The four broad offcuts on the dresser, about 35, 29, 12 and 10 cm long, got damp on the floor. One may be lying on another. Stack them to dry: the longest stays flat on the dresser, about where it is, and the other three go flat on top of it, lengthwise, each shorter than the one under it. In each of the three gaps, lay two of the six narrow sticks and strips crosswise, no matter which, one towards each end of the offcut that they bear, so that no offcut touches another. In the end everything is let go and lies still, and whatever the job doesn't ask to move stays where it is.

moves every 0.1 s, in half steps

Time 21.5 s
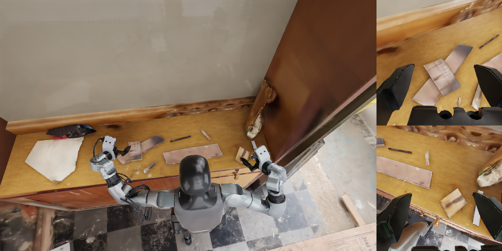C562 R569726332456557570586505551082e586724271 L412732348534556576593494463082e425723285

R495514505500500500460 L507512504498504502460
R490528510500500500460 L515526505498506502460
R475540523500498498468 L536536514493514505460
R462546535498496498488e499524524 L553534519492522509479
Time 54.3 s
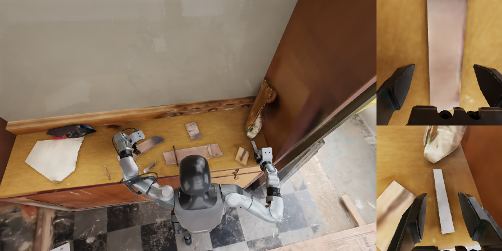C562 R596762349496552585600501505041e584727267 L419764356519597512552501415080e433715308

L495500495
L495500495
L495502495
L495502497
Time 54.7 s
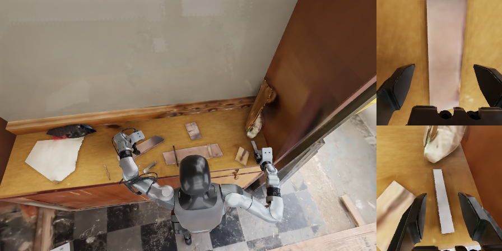C562 R596762349496552585600501505041e584727267 L419764355519597512553500415080e433715307

hold
hold
hold
hold
L511514506
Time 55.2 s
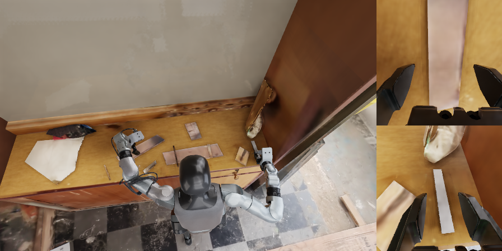C562 R596762349496552585600501505041e584727267 L418765355519598512554500416080e433715307

L521528508
L521524508
L520520510
L518520512
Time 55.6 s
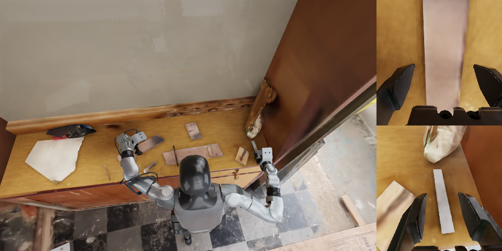C562 R596762349496552585600501505041e584727267 L421768356519598512554500416080e433716308

L518522510
L514516509500498500500
L513514509
L511514508
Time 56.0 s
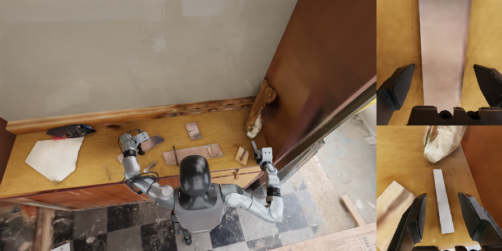C562 R596762349496552585600501505041e584727267 L424772357519598511553499415080e434718309

L507514506
L505514505
L505510505
L503506505
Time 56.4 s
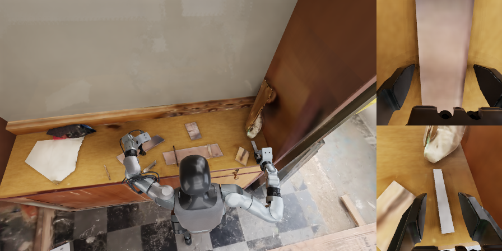C562 R596762349496552585600501505041e584727267 L425775358519598511553499415080e434719310

L501500504
hold
hold
hold
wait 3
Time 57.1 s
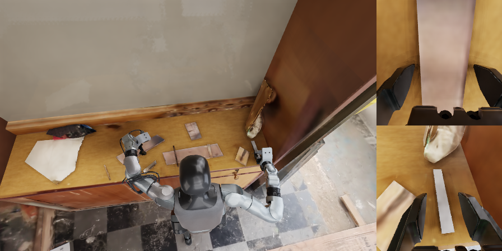C562 R596762349496552585600501505041e584727267 L425775358519598511554499416080e434719310

L500500502500500500460
L500500500500500500460
L500500500500500500460
L500500500500500500460
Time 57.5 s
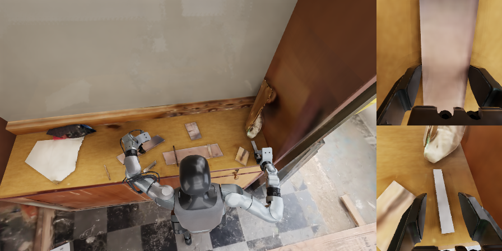C562 R596762349496552585600501505041e584727267 L425775358519598512554500416059e434719310

L500500500500500500460
L500500500500500500460
R500510502 L502484500
R501522506 L502470500
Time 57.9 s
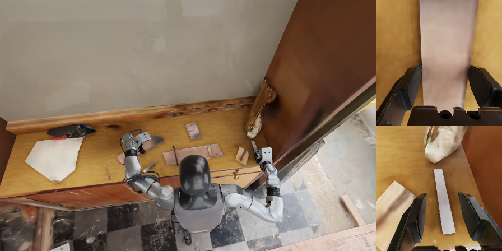C562 R595762349495552585600501505041e584727267 L425773359519597512554500416059e434719310

R502528509 L529464510503504495490
R505530507 L554468517506508493490
R504520503 L544482513504508493490
R504516503 L554484515506510491490
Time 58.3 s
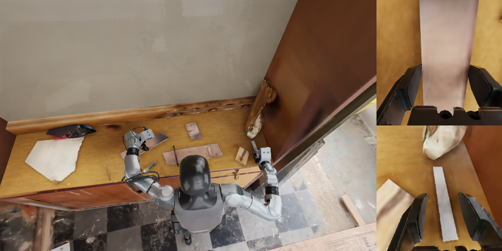C562 R595766351495552585600501505041e584730269 L432769361523596513551499414059e434716310

R502516502 L562484517506510491490
R503516505 L583480523506512489490
R503516505 L586480520506512491490
R503514505 L585482513506512493490
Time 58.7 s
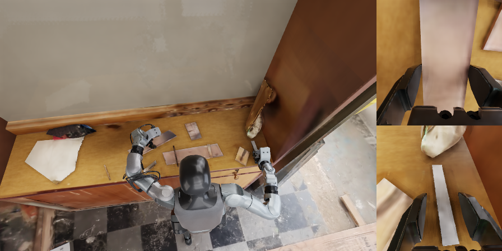C562 R596769352496552585600501505041e584731270 L445767363529595513545499411059e436715312

R501514504498502500500 L588482510506514493490
R501514504 L589484506503514495490
R501512506 L589484502503514496490
R503512505 L586484497502514498490
